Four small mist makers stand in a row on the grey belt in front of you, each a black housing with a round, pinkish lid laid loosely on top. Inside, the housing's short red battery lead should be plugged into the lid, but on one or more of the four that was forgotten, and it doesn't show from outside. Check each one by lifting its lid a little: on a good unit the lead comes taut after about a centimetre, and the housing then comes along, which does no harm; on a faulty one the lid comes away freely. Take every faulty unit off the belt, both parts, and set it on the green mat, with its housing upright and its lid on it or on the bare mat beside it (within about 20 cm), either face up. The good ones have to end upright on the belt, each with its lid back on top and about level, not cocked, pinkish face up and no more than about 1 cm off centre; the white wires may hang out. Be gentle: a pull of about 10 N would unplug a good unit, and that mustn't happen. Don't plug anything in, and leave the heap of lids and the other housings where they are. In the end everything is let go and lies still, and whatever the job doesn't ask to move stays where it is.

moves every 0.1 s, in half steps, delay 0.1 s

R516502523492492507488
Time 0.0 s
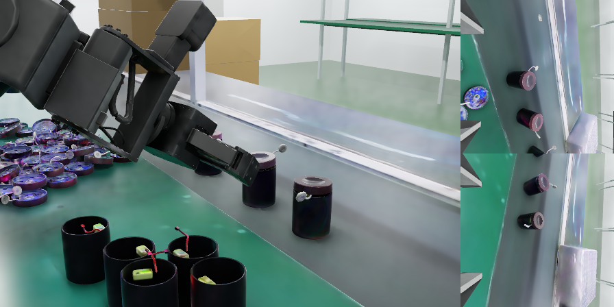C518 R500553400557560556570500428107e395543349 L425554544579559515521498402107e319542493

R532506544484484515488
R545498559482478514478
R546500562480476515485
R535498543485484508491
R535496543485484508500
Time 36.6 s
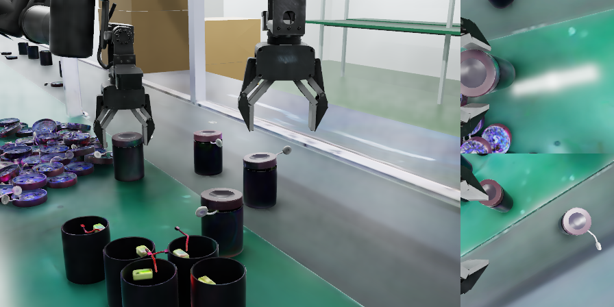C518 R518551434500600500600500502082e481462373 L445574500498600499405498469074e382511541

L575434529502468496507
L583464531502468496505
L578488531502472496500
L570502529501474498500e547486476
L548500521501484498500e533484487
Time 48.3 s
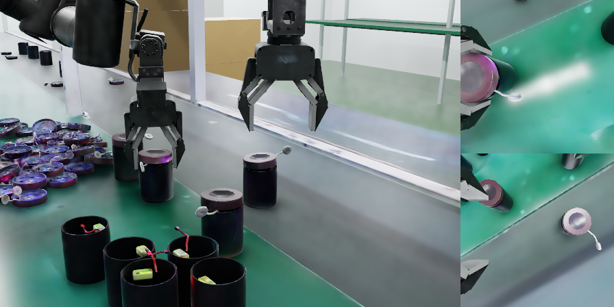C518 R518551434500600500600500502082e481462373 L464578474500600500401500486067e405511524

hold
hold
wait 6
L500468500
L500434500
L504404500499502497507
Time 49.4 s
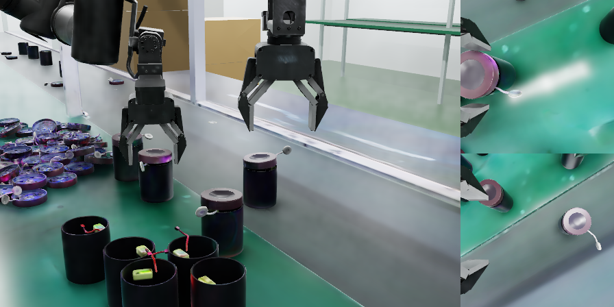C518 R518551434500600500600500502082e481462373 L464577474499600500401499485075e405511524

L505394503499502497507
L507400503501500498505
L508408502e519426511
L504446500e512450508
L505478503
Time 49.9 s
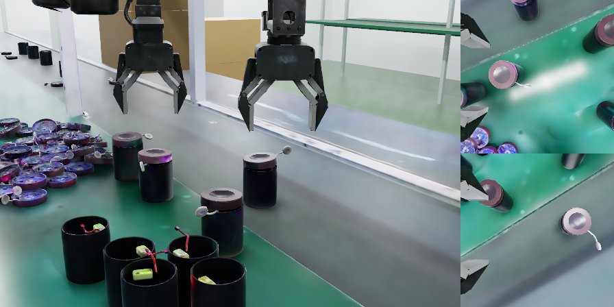C518 R518551434500600500600500502082e481462373 L464553474499600500401499485081e410496527

hold
hold
hold
hold
hold
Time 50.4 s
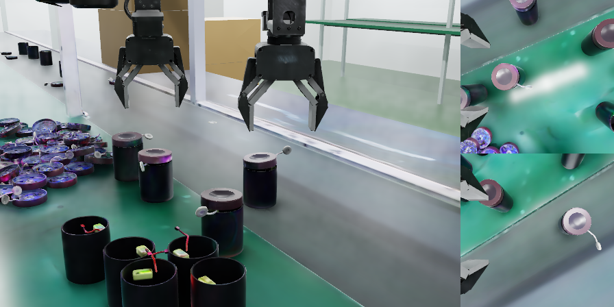C518 R518551434500600500600500502082e481462373 L464551474500600500401500486081e410494527

hold
hold
hold
hold
hold
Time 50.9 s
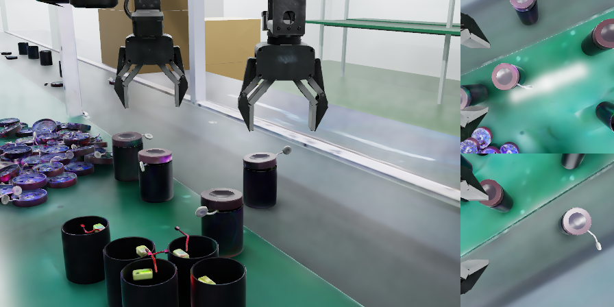C518 R518551434500600500600500502082e481462373 L464551474500600500401500486081e410494528

hold
hold
hold
hold
hold
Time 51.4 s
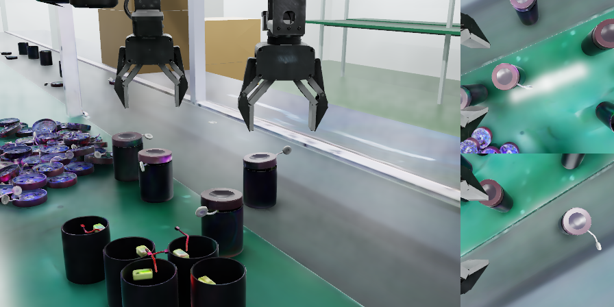C518 R518551434500600500600500502082e481462373 L464551474500600500401500486081e410494528

done
